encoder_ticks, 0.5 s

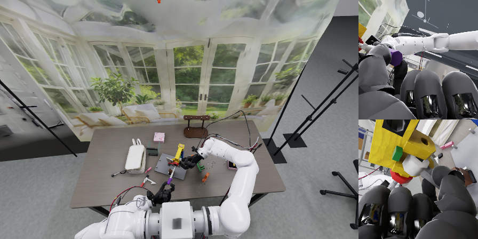R joints -5 -56 -33 -68 -116 45 -74, 409 -41 184, 38 78 -49, 91 -41 5, 7, tips -9 -141 202, -1 -148 191, -10 -118 108, 4 -116 106, 15 -113 97. L joints 101 -41 -43 -99 -118 44 -36, 257 50 211, 80 -31 52, -36 -93 1, 16, tips -9 143 196, -1 155 181, -8 128 111, 4 125 96, 20 119 86. Camera -103 -8 1268, 65 -3 -76, -5 -100 -1
1987,1405,1667,1271,729,2560,1211,7,-9,-141,202,-1,-148,191,-10,-118,108,4,-116,106,15,-113,97,3197,1583,1562,917,706,2553,1633,16,-9,143,196,-1,155,181,-8,128,111,4,125,96,20,119,86

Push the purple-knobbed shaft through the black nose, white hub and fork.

1970,1397,1699,1283,720,2543,1205,0,-9,-142,202,-1,-148,191,-10,-118,108,4,-116,107,15,-113,96,3197,1583,1562,917,706,2553,1633,0,-10,144,196,-1,155,181,-8,128,111,4,125,96,20,119,86
